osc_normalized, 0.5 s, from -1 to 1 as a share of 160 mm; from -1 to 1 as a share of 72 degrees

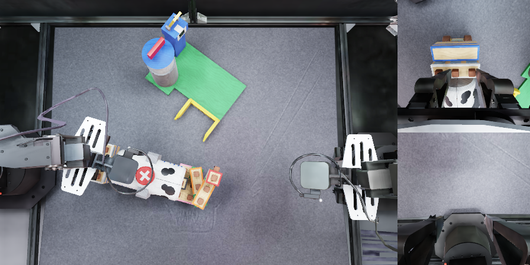R -9 -303 192, 1 0 -100, 100 -1 1, 52. L 33 220 140, 0 -1 -100, 96 -28 0, 45. Camera 2 -9 844, 12 0 -99, 0 -100 0

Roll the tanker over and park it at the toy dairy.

[0.000, 0.000, 0.000, 0.000, 0.000, 0.000, -1.00, -0.226, 0.073, 0.001, -0.001, 0.003, 0.237, 1.00]
